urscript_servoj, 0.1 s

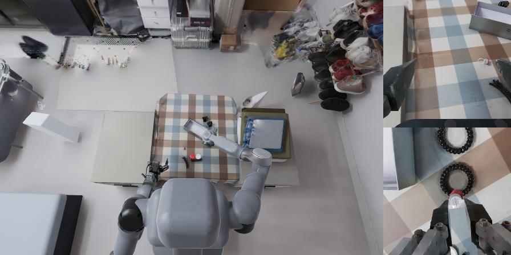R joints -9 60 -61 75 138 -6 61, 463 -140 66, 12 -6 -99, -43 -90 0, 20. L joints 111 -73 -27 -124 -9 13 -1, 311 201 230, 82 -15 -55, -17 -99 1, 88. Camera 63 1 1528, 34 0 -94, 3 -100 1
servoj([-0.1556, 1.0445, -1.0650, 1.3072, 2.4161, -0.1019, 1.0660]) # right
rq_move(198) # right
servoj([1.9379, -1.2664, -0.4784, -2.1650, -0.1573, 0.2295, -0.0210]) # left
rq_move(0) # left

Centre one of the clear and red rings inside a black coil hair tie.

servoj([-0.1383, 1.0511, -1.0439, 1.2068, 2.3937, -0.2123, 1.0178]) # right
rq_move(232) # right
